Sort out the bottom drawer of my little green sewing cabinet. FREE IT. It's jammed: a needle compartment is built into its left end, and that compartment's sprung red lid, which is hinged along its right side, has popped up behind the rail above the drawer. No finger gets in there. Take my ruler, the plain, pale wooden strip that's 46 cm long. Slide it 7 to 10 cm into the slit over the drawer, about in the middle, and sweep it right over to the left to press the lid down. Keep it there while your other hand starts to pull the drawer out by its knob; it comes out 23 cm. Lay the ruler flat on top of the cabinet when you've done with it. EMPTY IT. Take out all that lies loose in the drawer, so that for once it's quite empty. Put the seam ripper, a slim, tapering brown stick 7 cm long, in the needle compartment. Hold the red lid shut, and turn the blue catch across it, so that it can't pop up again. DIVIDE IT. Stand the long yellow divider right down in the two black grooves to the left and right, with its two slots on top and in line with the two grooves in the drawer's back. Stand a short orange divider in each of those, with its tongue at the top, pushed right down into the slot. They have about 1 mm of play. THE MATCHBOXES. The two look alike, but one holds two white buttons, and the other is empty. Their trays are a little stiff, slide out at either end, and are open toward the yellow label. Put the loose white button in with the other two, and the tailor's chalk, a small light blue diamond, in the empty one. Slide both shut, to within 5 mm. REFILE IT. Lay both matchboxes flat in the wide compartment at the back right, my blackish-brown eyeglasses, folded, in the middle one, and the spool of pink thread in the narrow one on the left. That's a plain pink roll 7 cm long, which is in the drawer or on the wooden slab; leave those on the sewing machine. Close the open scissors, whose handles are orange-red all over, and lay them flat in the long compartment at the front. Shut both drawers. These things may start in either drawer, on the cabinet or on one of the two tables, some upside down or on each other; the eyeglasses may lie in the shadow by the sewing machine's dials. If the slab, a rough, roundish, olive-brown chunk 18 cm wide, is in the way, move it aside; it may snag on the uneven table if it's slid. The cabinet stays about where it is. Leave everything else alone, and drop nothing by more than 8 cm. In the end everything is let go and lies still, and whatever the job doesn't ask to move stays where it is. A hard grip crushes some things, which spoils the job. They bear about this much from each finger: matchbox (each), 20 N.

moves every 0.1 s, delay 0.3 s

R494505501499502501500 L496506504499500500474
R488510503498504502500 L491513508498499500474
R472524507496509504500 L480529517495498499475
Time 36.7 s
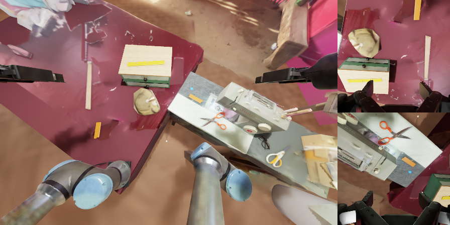C573 R586567304497589546400499497087 L409563300501587550400501500088

R461534509494513506500 L473540524494498499492
R450543511492517507500 L466550530492497499500
R448544512492518507500 L465552531492497499500
R446545513492518507500 L464553531491497499500
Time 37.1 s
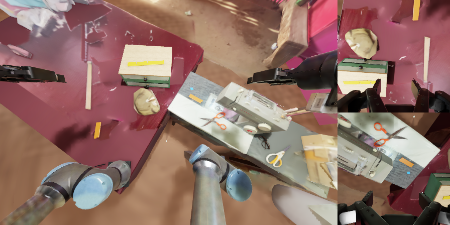C573 R577574306498591542400494507087 L403571305501589546400502498062

R446546512492518507500 L464554531491497499500
R447546512492519506500 L464553531491497499500
R447546512492519505500 L463552532492497499500
R446545512492519505500 L464551532492497500500
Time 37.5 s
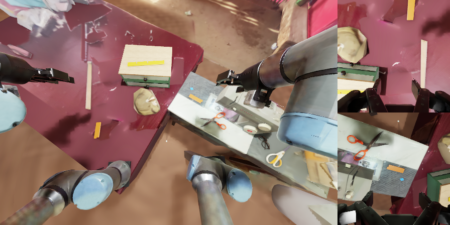C573 R558591310498594533406487530087 L390591316500593536400503494062

R446545512492519505500 L464551532492497500500
R446545512492520504500 L464551532492497500500
R447544513492520503500 L463552532492497499500
R447544513492519503500 L464552532492497500500
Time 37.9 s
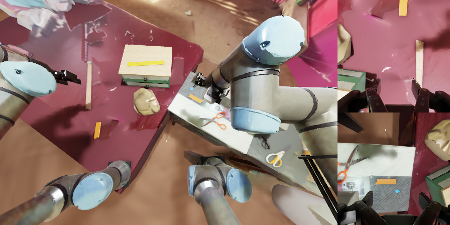C573 R538608314498597524417486554087 L377610328499597525401502490062

R446545513492519503500 L464552532492497500500
R446545513492519502500 L464552532492497500500
R446545513492520501500 L463552532492497500500
R447544513493520501500 L464552531492497500500
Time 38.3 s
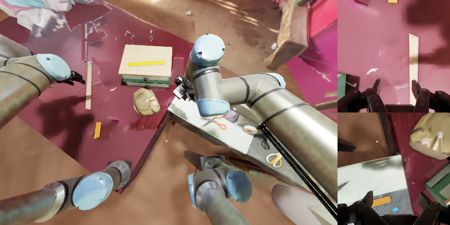C573 R519624319499599514433489574087 L363629340499599515401501486062

R448545513493519501500 L464553530492497500500
R456541513494516501500 L470548526493497500500
R464538513495513500500 L475544522494497500500
R480527511498507500500 L487531512496499500500
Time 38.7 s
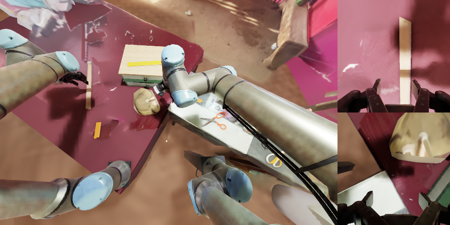C573 R500641323500600504454496589087 L350648351499600505402500482062

R491520509 L494523505
R499509505 L499511500
R501505502 L500506500
hold
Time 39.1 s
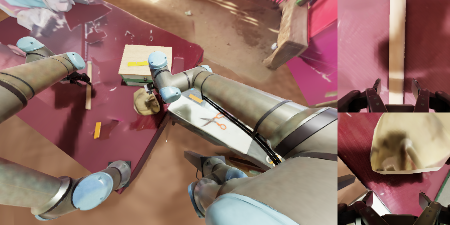C573 R491651327500600500465500594087 L344661357499600500402499480062

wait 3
R499509500
R497518499
R496530498
R495536497
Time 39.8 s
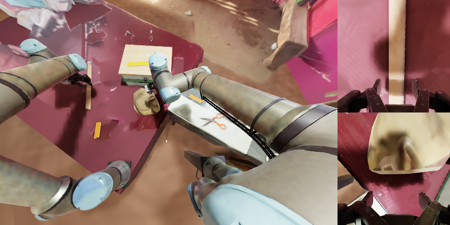C573 R491653328500600500465500594087 L344662357499600499402499480062

R492533497
R489525496
R486513495
R485505495
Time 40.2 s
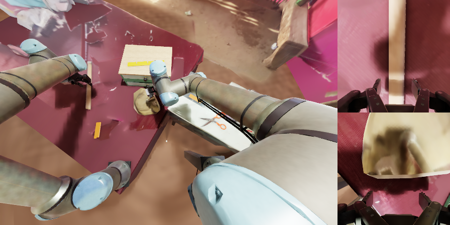C573 R489665327500600500465500594087 L344662357499600499402499480062

R484500497
R485500498
R486500499
R486500500
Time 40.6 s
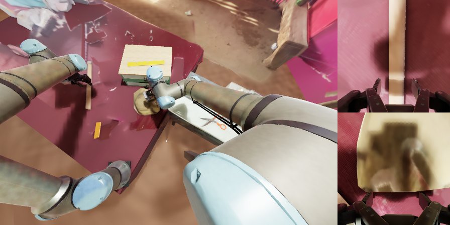C573 R484668326500600500465500594087 L344662357499600499402499480062

R482500501
R478501500
R475501500
R474500500
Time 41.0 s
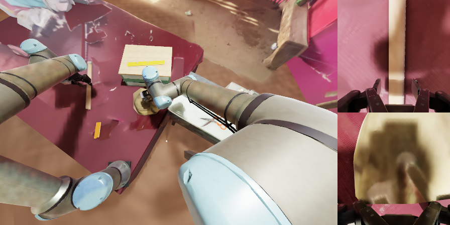C573 R480668326500600500465500594087 L344662357499600499402499480062

R474500500
R474500500
R474501500
R473500500
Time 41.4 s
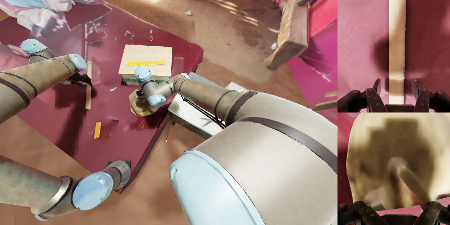C573 R470668326500600500465500594087 L344662357499600499402499480062

R474500500
R474500500
R474500501
R474500500
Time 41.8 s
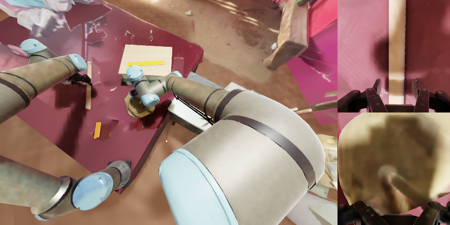C573 R461668326500600500465500594087 L344662357499600499402499480062

R474500501
R474501500
R474501500
R474501500
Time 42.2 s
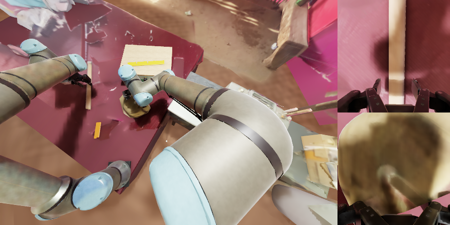C573 R452668327500600500465500594087 L344662357499600499402499480062

R477500500
R480500500
R489500499
R494500500
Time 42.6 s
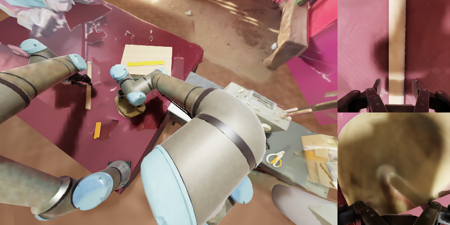C573 R443668327500600500465500594087 L344662357499600499402499480062

hold
hold
hold
hold
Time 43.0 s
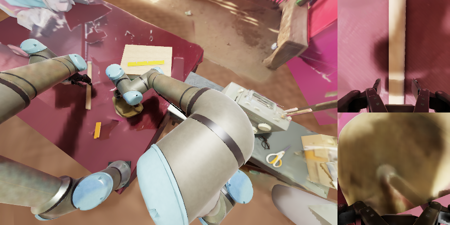C573 R441668327500600500465500594087 L344662357499600499402499480062

L500502495
L501504490
L501507490
L500507493501499501500
L499508497
L500509498
L500505501500500500460
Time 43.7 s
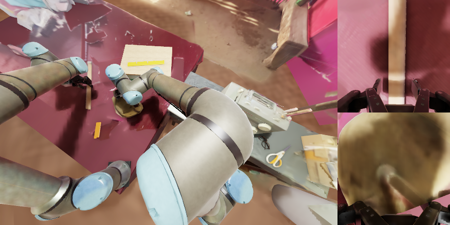C573 R441668327500600500465500594087 L344664354499600500402498480062

L500503500500500500460
L500500500500500500460
L500499500500500500460
L500499500500500500466
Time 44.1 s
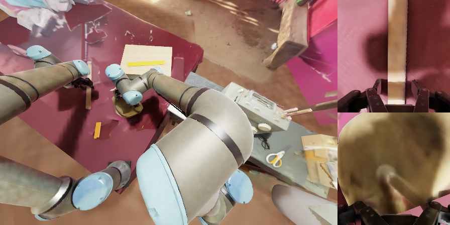C573 R441668327500600500465500594087 L344667353498600500402498479045

L500499500500500500466
L500499500500500500466
hold
hold
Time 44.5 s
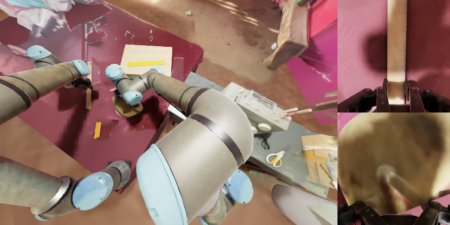C573 R441668327500600500465500594087 L344667353498600500402498479034

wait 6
R494500497500503500500 L500496500
R488500494500505500500 L500493500
R481500491500508500500 L499483496
R479500490500509500500 L499476491500501500490
R477500490500511500500 L498471474500504499490
R477499491500511500500 L498474459500506499490
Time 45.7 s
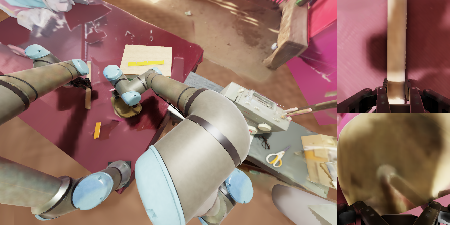C573 R437668325500600500469500595087 L344664353498600500402498479034

R476499492500510500500 L498476449500507499490
R476499493500510500500 L498477449500507500490
R475500494500510500500 L498478449499508500490
R473500494500511501500 L498479448499508499490
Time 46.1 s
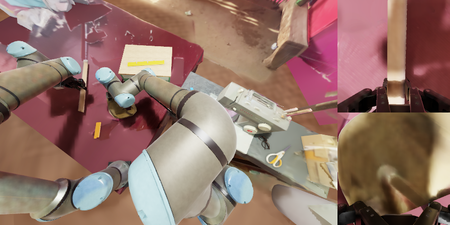C573 R430668322500600500481501598087 L344655343499600500401499484034

R500500500500500500500 L500500500500500500490
R500500500500500500500 L500500500500500500490
R491495504502504501500 L501503507
L500496484
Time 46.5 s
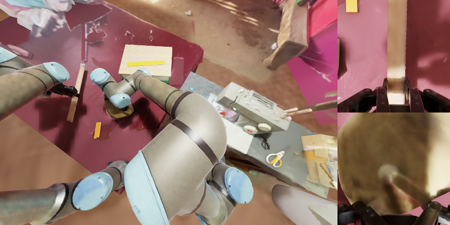C573 R430670320503600498486503599087 L343647325499600500400499494034

R505500502
R501496503 L500502499
R501496503 L500502499
R501496503 L500502499
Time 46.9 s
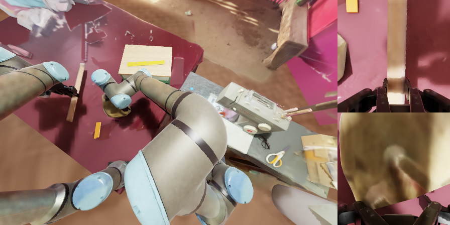C573 R427669321503600499489501599087 L343647327499600500400499493034

R501497503 L500502499
R500498502
hold
hold
hold
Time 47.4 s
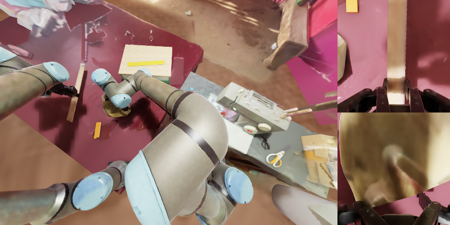C573 R428669321502600499489501599087 L343648327499600500400499493034

R496497501 L500498492
R493495502 L500495485500502500490
R490494502500500501500 L500490470500504500490
R489497501 L500487461500505500490
R488497500 L501485452500505499490
R487497500500500501500 L501484453500505499490
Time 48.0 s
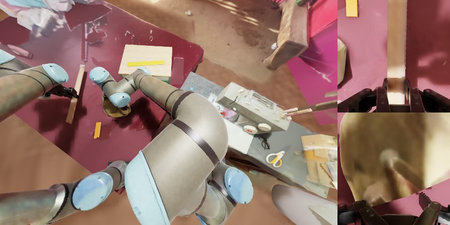C573 R426666322502600500489500599087 L343646322499600499400499495034

R487500498500501501500 L501485455500505499490
R486502497500503501500 L501486457500505500490
R485503496499504500500 L501490468500503500490
R485503495499504500500 L500492478500502500490
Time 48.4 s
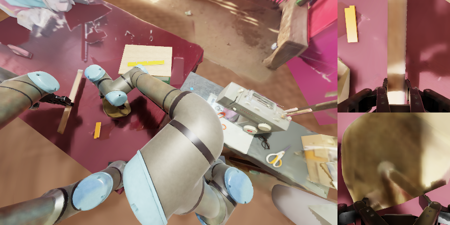C573 R422664323500600500490500599087 L343641305500600499400500501034

R500500500500500500500 L500500500
R500500500 L500500500
R501502499 L500501503
R504504497 L500498498
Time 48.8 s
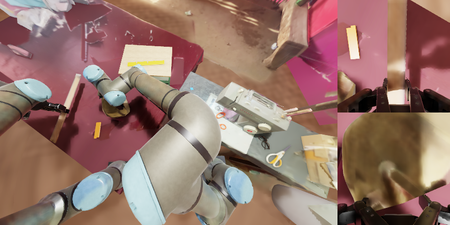C573 R421664323501600500492500600087 L343639296500600499400500504034

hold
hold
R499502497499504500500
R497503495499508501500
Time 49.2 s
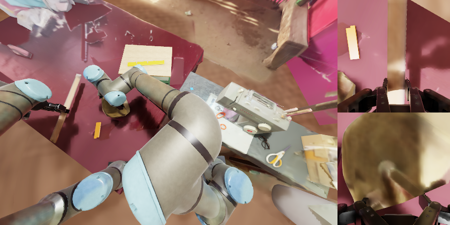C573 R421664323501600500492500600087 L343639297500600499400500504034

R497502493499510500500
R496502492499507500500
R497500492500505500500
R496500492500505500500
R495499491500505500500
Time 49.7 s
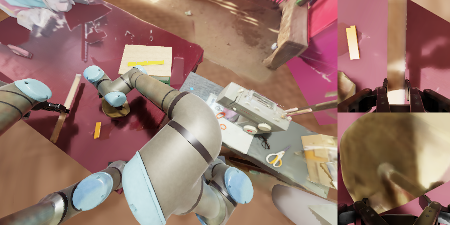C573 R421665321501600499502501600087 L343639297500600499400500505034

R495499492500505500500
R495499493500505501500
R495498493500505501500
R494498492500505501500
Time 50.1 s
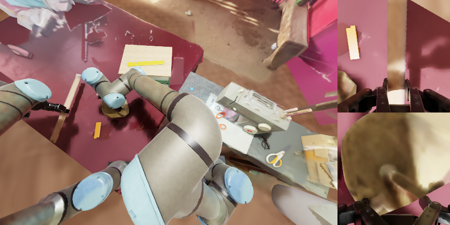C573 R420665318501600499508501600087 L343639297500600499400500505034

R494498492500505501500
R494498493500506501500
R494498494501505501500
R493498494501505500500
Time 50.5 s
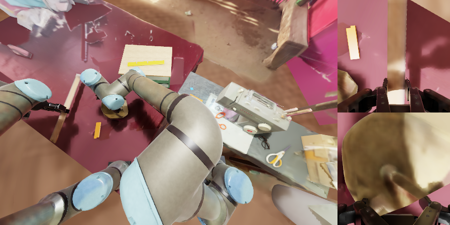C573 R419665316501600499515501599087 L343639297500600499400500505034

R500500500500500500500
R500500500
R505504501
R501502499
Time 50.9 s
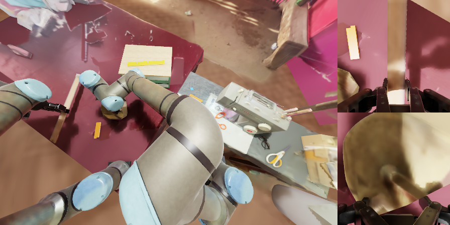C573 R417663314500600499520501598087 L343639297500600499400500505034

hold
hold
R499502499
R498504499501500501500
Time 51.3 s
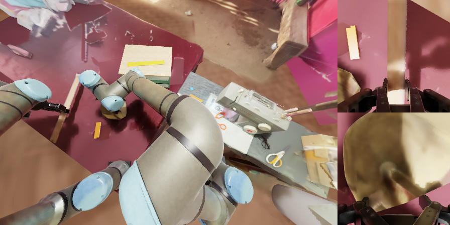C573 R419664314501600498519501598087 L343639297500600499400500505034

R497502500
R498500499
R498496499
R498496499
R497495499
R497495500
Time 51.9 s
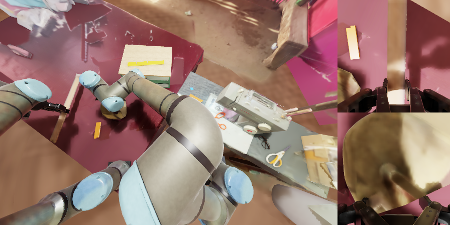C573 R418665314500600499519501598087 L343639297500600499400500505034

R497495499
R497494499
R496495497500502500500
R495495495500504500500
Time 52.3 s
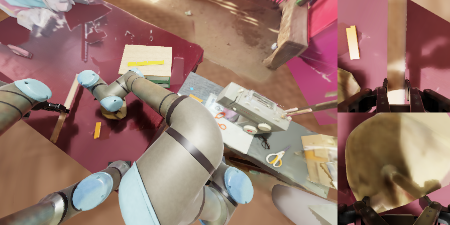C573 R417663314500600499519501598087 L343639297500600499400500505034

R494496494500505500500
R495497493501505500500
R495497493501505500500
R495497493500505500500
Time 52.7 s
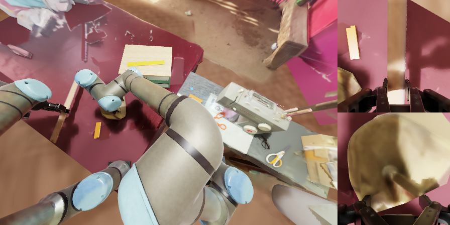C573 R416662313500600499523501597087 L343639297500600499400500505034

R495498493500505500500
R494498493500505500500
R495499493500505500500
R495499494500505500500
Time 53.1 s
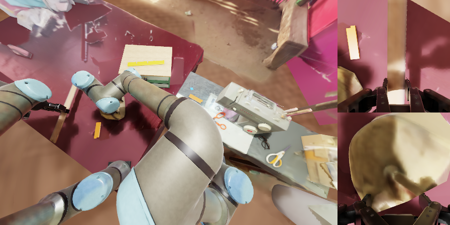C573 R415661311500600499529500596087 L343639297500600499400500505034

R495500494500504500500
R494499494500504500500
R496500496
R498501497
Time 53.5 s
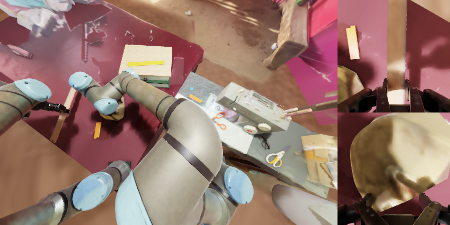C573 R413660309500600500535500594087 L343639297500600499400500505034

R499502499
R499502499
R499502499
R499502499
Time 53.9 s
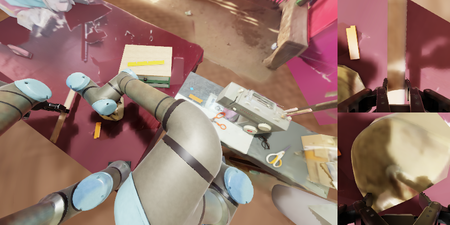C573 R412660308500600500537500593087 L343639297500600499400500505034

R499502499
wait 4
R508500498 L509501499
R515500496 L519502498
R523495499501494502500 L542506497
R525489504503488504500 L557508496
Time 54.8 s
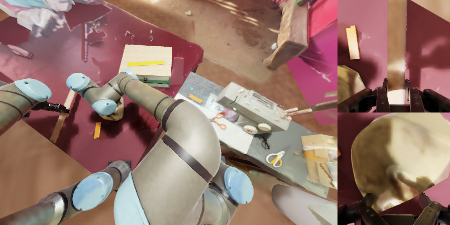C573 R412660308500600500537500593087 L344639297500600499400500505034

R530487510507472508500 L570510495
R533488514511461511500 L572510495
R536488518515452512500 L574511495
R536487519518452511500 L573511495
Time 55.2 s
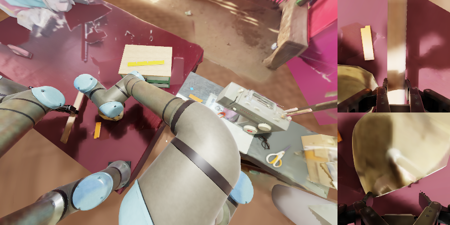C573 R421659308496600502523499597087 L362641295500600499400500505034

R536488518521452508500 L573511495
R536488518523452507500 L573510495
R537488518525453505500 L574510495
R537488519527454505500 L574511495
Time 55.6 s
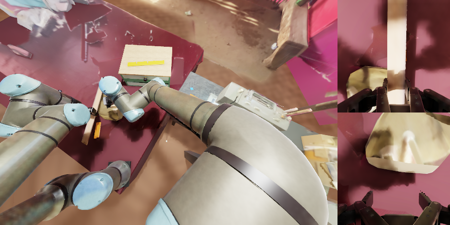C573 R434655314476596515464477590087 L389645293500600499400500505034

R537488518530456503500 L573511495
R537489518532457502500 L573511495
R537488518535459499500 L573510495
R537488518536461498500 L573511495
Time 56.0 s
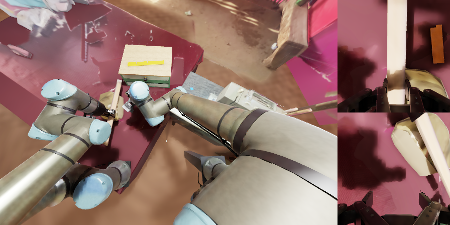C573 R445652320460588525427453550087 L413648292500600499400500505034

R537488517538463497500 L566510496
R537488517539464497500 L558510497
R537490517541467495500 L538506502
R537490517542469494500 L522503507
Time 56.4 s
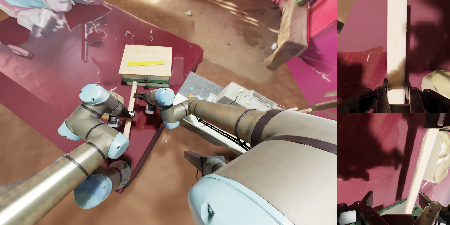C573 R459647327442573537418447476087 L443653290500600499400500505034

R532492515538476494500 L507500507
R528493513533480495500 L503501503
R519496508522488496500
R514497505515492497500
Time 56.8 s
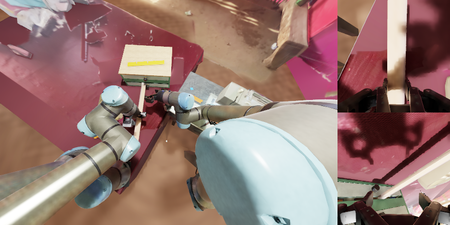C573 R472644333430555545436479426087 L453654291500600499400500505034

R506499502506497499500
R503500501503499500500
hold
hold
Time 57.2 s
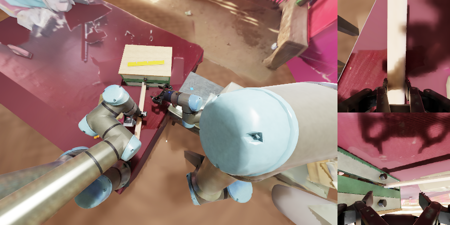C573 R477642335426547548446500416087 L453654292500600499400500505034

hold
hold
L499501503
L498502505500500501490
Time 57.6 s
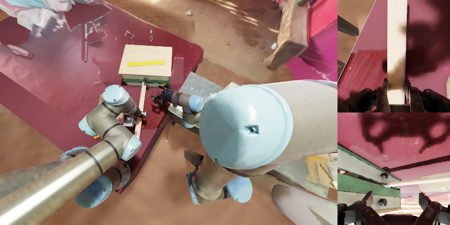C573 R477642335426547548446500416087 L453654292500600499400500505034

L498502508
L500500511
L501498514
L500500500500500500490
L500500500
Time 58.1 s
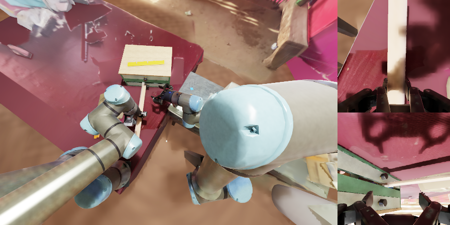C573 R477643335426547548445500416087 L453656292499600498400499505034

L499500488
L499500492
L500499496
hold
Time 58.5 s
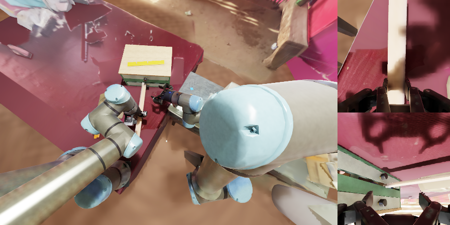C573 R477643335426547548445500416087 L453656291498600498400499505034

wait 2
L500498500499500500490
L499497499497501501490
L500497500
hold
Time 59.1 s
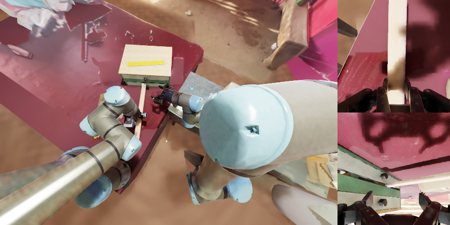C573 R478642335426547548445500416087 L453656290498600497400498505034

hold
hold
L500499504
L500499507
